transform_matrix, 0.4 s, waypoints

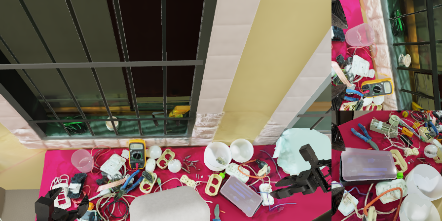R 281 -425 146, 0 64 -77, 63 -60 -49, 62. L 277 329 234, 80 -23 -56, -28 -96 0, 92. Camera 7 0 1334, 47 -1 -88, -2 -100 -1
right matrix: 0.776 0.630 -0.001 0.281 0.487 -0.599 0.636 -0.425 0.400 -0.494 -0.772 0.146; gripper: 0.062
left matrix: 0.534 -0.283 0.797 0.277 -0.158 -0.959 -0.234 0.329 0.830 -0.001 -0.557 0.234; gripper: 0.092

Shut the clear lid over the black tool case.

right matrix: 0.738 0.666 0.110 0.272 0.493 -0.644 0.585 -0.444 0.460 -0.378 -0.803 0.186; gripper: 0.092
